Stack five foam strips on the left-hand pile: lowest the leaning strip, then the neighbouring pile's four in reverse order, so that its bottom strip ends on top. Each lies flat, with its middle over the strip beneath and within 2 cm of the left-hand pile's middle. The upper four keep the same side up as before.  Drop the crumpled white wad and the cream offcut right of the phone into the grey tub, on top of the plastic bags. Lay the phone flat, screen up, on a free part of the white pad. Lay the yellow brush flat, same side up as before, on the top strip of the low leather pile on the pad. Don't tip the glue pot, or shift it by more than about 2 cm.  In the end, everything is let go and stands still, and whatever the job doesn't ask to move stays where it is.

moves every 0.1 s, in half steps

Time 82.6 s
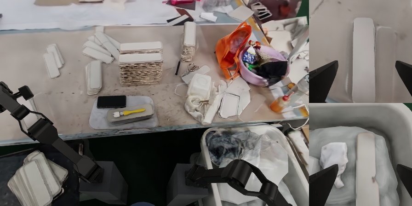C558 R644727236551586506512500401087 L330709375467587536577503563086

R490416506
R491446505
R494466502
R497486503
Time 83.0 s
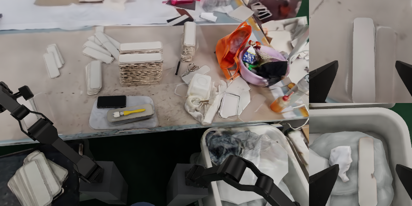C558 R643716236551586507512501401086 L330709375467587536577503563086

R498494501
hold
hold
hold
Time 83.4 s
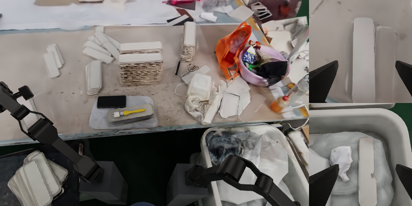C558 R643716236551586507512501401086 L330709375467587536577503563086

hold
hold
hold
hold
